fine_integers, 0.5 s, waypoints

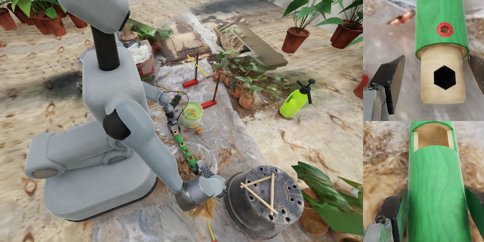R 300 -189 28, -9 72 -68, 99 13 0, 52. L 270 100 35, 8 -70 -71, -99 -13 2, 59. Camera 61 -565 1149, 21 56 -80, 94 -35 0
30048,-18879,2774,-16052,-18357,-6981,5190,27045,10005,3525,18912,-16478,7641,5943

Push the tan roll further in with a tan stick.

30023,-18872,2776,-16046,-18358,-6976,1133,25880,17499,8622,20726,-15179,7428,5972
